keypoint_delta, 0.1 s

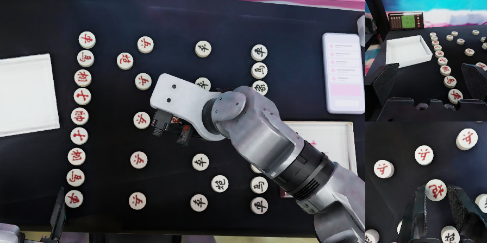R 63 669 137, -44 89 14, 35 2 94, 25. L -138 609 27, 15 29 94, 99 1 -16, 82. Camera 701, 11 97 20, 99 -11 0

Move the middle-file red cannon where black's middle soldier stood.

R545499500496496513486495491 L500500500
